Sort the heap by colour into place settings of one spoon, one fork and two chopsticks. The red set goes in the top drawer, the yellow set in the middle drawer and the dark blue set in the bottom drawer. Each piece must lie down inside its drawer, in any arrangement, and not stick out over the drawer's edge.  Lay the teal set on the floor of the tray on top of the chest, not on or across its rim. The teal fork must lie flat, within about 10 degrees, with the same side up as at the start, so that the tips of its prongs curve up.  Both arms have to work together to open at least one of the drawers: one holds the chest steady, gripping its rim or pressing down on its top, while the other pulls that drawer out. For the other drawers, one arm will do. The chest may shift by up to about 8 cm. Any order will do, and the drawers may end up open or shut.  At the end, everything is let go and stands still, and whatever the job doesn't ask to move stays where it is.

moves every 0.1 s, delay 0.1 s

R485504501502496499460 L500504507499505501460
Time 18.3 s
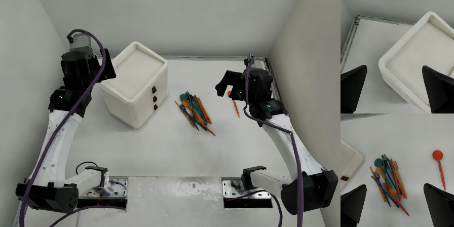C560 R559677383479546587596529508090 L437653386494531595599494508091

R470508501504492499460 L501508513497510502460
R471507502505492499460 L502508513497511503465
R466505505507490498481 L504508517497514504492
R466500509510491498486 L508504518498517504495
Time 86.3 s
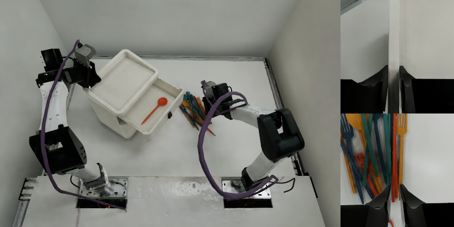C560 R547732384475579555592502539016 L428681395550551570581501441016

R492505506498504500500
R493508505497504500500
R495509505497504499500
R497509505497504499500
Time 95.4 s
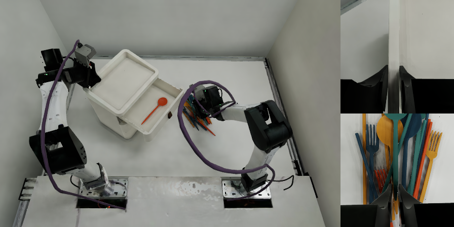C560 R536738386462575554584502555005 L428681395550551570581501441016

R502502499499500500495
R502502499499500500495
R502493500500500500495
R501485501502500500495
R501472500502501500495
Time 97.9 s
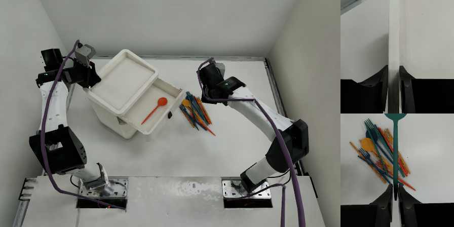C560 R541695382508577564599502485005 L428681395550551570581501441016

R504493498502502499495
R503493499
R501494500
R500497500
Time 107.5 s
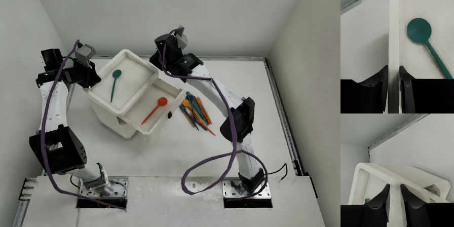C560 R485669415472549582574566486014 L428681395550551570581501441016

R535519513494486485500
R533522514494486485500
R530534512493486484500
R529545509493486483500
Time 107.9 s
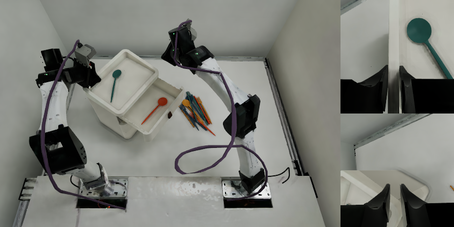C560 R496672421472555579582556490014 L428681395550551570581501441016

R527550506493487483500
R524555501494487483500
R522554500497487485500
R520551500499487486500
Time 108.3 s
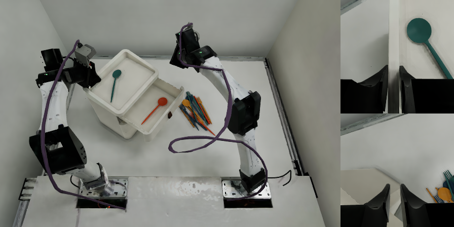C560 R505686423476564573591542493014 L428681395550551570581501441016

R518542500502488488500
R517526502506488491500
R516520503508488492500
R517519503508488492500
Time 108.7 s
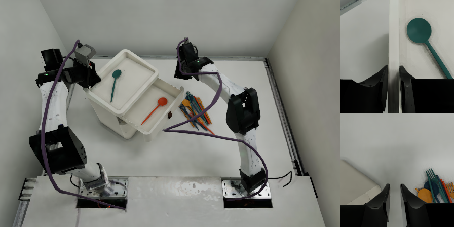C560 R510707422480572566596527500014 L428681395550551570581501441016

R517518504509489493500
R517519504508489493500
R518520503508489492500
R516517504508490493500
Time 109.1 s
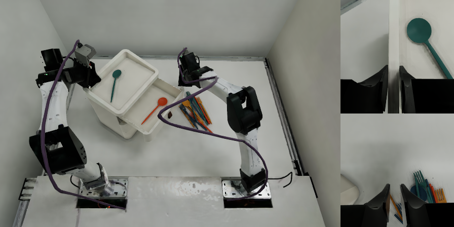C560 R516720421482573566598517508014 L428681395550551570581501441016

R514514505507491494500
R512511505506492495500
R510506505506494496500
R509509503504494496500
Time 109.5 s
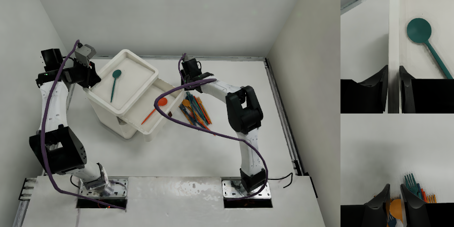C560 R519727421482572567598510516014 L428681395550551570581501441016

R510512500503495496500
R510513500502496496500
R511514499501497497500
R511514499501497497500
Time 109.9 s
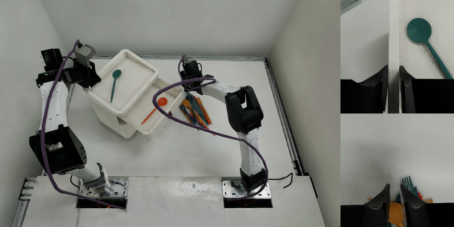C560 R520729421481570569598507520014 L428681395550551570581501441016

R511515499500497497500
R511517498500497496500
R510516498500498497500
R509516497499498497500
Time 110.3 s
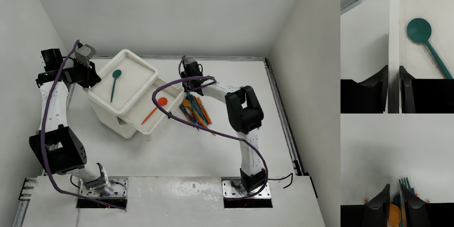C560 R521730422481569569598505521014 L428681395550551570581501441016

R508515497499499498500
R508513497
R508513497
R508514496498499498500
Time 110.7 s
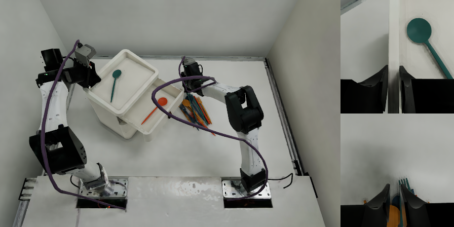C560 R521731422481569570597505522014 L428681395550551570581501441016

R507512497498499498500
R504507499
R501503500
hold
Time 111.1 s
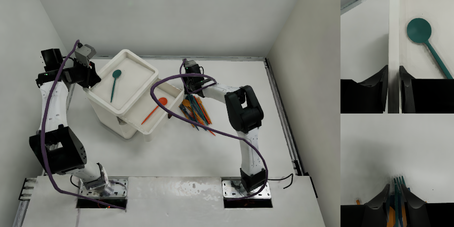C560 R523734421483570569598503522014 L428681395550551570581501441016

R498499499
R498500499
hold
hold
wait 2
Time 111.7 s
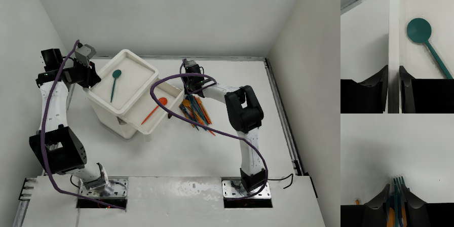C560 R523734421482570569597503522014 L428681395550551570581501441016

R500503499
R500505498499500500500
R501508498498500499500
R501510498
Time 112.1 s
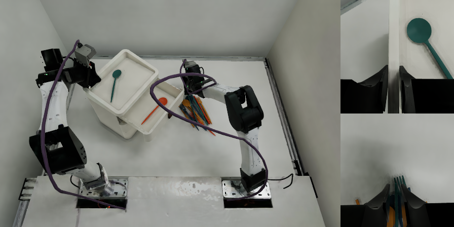C560 R523735421482571568597503523014 L428681395550551570581501441016

R501511498498500499500
R501511498498500499500
R501510499498500499500
R501510499
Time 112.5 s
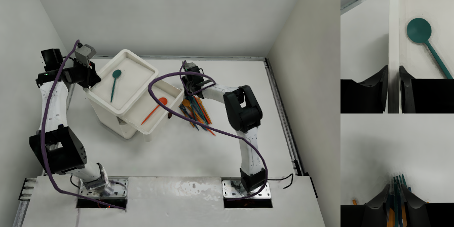C560 R524737420483572567597502523014 L428681395550551570581501441016

R501507499
R500504500
hold
hold
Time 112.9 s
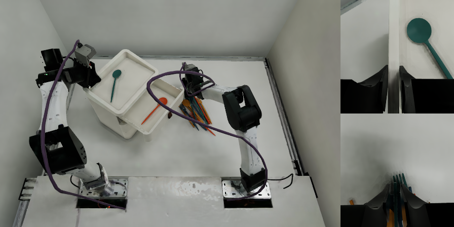C560 R524739420483573566597502523014 L428681395550551570581501441016

hold
R500501501499500500486
R500501501499500500486
R500500501499500500493
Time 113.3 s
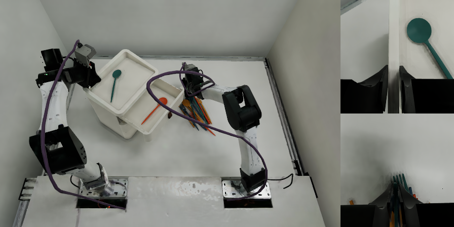C560 R524740420483573566597502523005 L428681395550551570581501441016

hold
hold
hold
R500490502500501500497
R500481502501501500497
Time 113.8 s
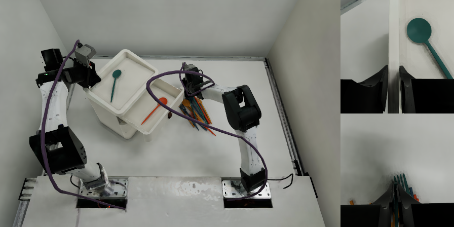C560 R524740420483573566597502523003 L428681395550551570581501441016

R502468500502503500497
R505456498502504500497
R515446491502512501497
R525435485504519501497
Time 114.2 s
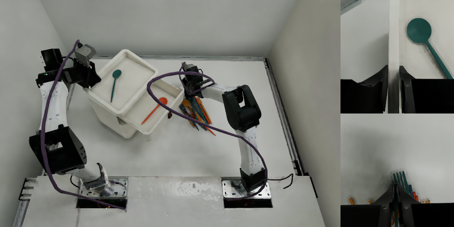C560 R524739418484576563597501522003 L428681395550551570581501441016

R533429481506526501497
R539433476506530501497
R545447469503532500497
R549459463500533498497
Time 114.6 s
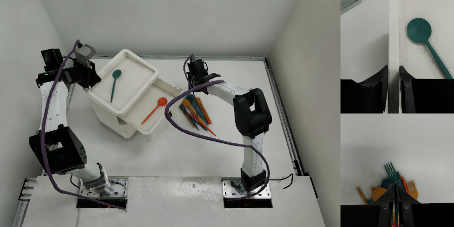C560 R530721416495573569600503504003 L428681395550551570581501441016

R554460458498529498497
R559455455499524498497
R563448453500517498497
R549458464501512498497
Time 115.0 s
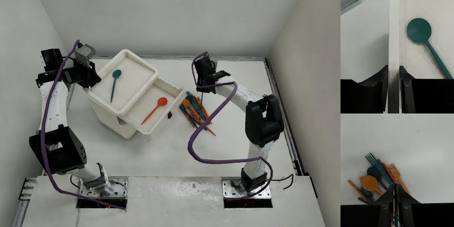C560 R542711407510574566598503482003 L428681395550551570581501441016

R545459464501507498497
R538469466500504497497
R538475463498503496497
R527480471498501497497
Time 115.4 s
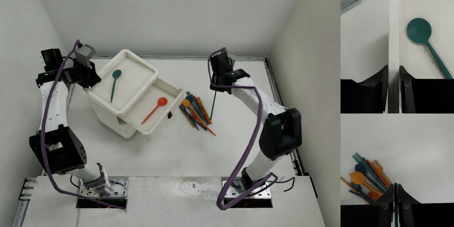C560 R555698400515573567597504474003 L428681395550551570581501441016

R517487480
R508497486
R504501488
R503500490
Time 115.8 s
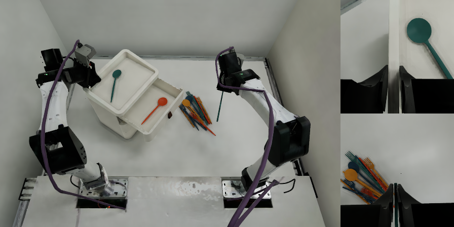C560 R560694397517573567596502473003 L428681395550551570581501441016

R503499491
R503497494
R502496497
R501497499
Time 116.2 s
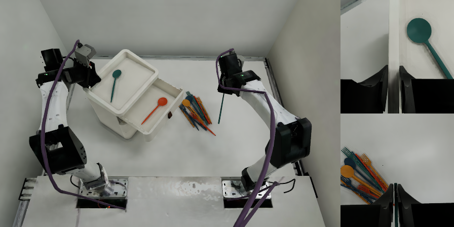C560 R561694395517574565596501473003 L428681395550551570581501441016

hold
hold
hold
hold
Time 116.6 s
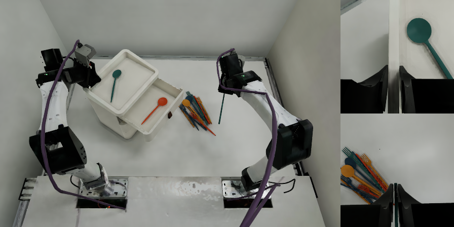C560 R561694394517573566596501473003 L428681395550551570581501441016

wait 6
R486493502503502503497
R473486504505503507497
R475486504504503507497
R468479506506504509497
R466475508506506510497
R461475508506507511497
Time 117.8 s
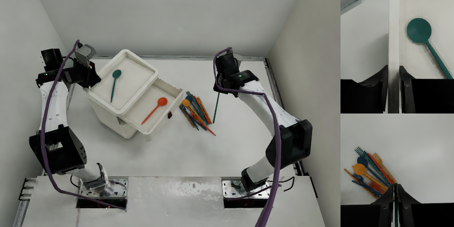C560 R554690394513572568596508473003 L428681395550551570581501441016

R456475507507507512497
R457476506507508512497
R460476506506509512497
R459475507506509512497
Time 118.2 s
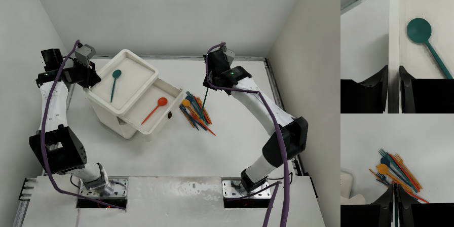C560 R540683395507568573594521472003 L428681395550551570581501441016

R460474507507509512497
R461476506507509512497
R460476505507509512497
R460475506507509512497
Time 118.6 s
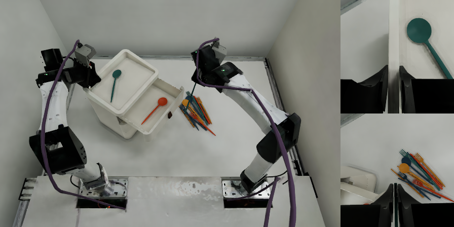C560 R528675396502564577589533470003 L428681395550551570581501441016

R460475507506509512497
R460476507506509512497
R460478506507509512497
R461480505507509512497
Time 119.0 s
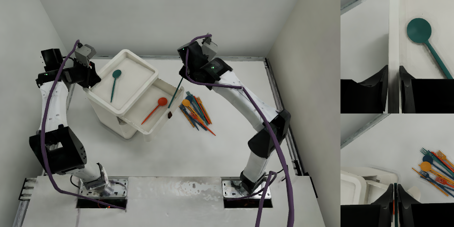C560 R515668398499559581583545468003 L428681395550551570581501441016

R459483505507509513497
R457485506508509514497
R457487507508510514497
R456493507509510515497
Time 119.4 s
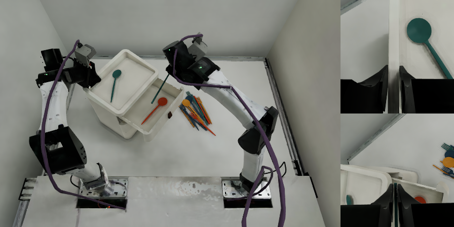C560 R502664398496554584576556467003 L428681395550551570581501441016

R453495509511510517497
R458496508511510517497
R462500509510509515497
R467503508509508512497
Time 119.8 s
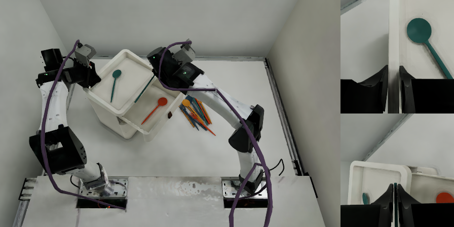C560 R489665398495548588567567467003 L428681395550551570581501441016

R471506508507507510497
R475506506506506508497
R482503505505504506497
R487503504504503504497
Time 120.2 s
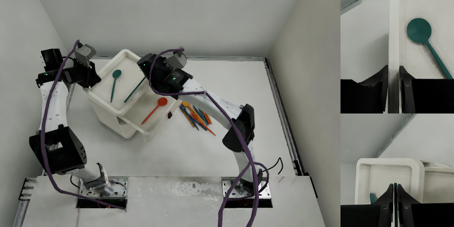C560 R482668399495544590561572468003 L428681395550551570581501441016

R490501503503503503497
R491505502502503502497
R490510501
R489511500500501500497
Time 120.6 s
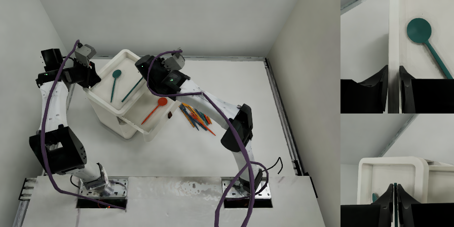C560 R480669399495543590559574468003 L428681395550551570581501441016

R489510500
R489510500
R491507501501501500514
R492504501501501501512
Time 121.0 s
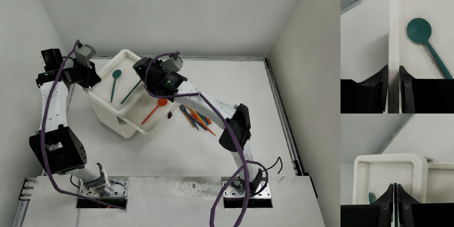C560 R479672399495544590560573468003 L428681395550551570581501441016

R493502501501501501510
R494501501
R494500501
R494500501
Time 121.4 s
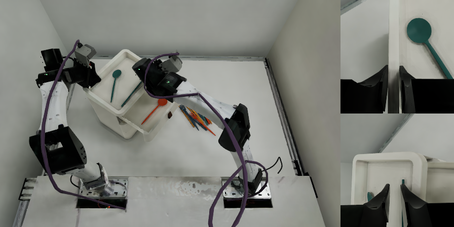C560 R478672399495544590561573468015 L428681395550551570581501441016

R494500501
R496497501
R499495501
R501494501
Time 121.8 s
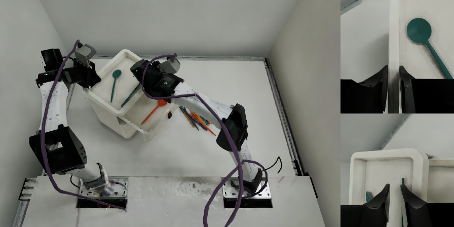C560 R477674399495544590561573468015 L428681395550551570581501441016

R501496501
R501498501
R501498500
hold
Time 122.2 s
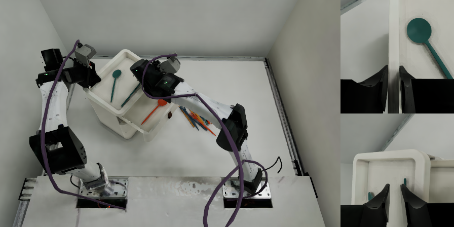C560 R477673399496543590560574468015 L428681395550551570581501441016

hold
R508485501502501503500
R516471503504502505500
R527466511504505506500
R538461517505507506500
R542463520504508505500
R548471520503506502500
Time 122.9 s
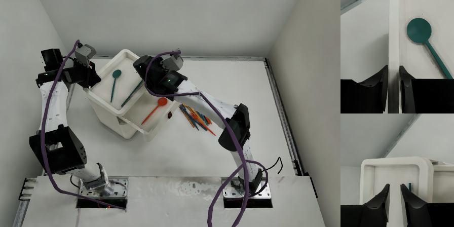C560 R481667402497540591556577468015 L428681395550551570581501441016

R548481517502503498500
R548488513501500495500
R543493501499491490500
R536495490498483487500
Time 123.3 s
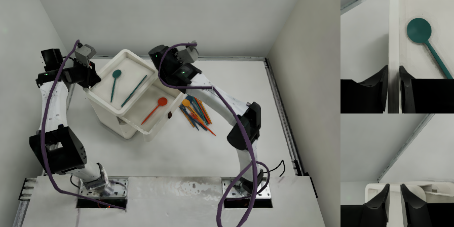C560 R495662409504538592554577466015 L428681395550551570581501441016

R530497480497476485500
R525495476498473484500
R522495475498471484500
R521499476498471483500
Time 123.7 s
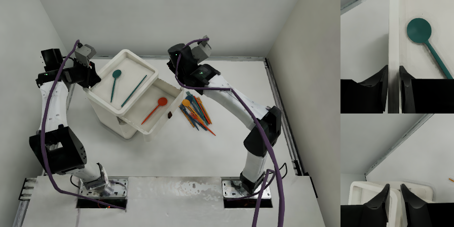C560 R506662405496541591568568473015 L428681395550551570581501441016

R521503475497470482500
R521506474496470481500
R521507473496469481500
R522509471496469481500
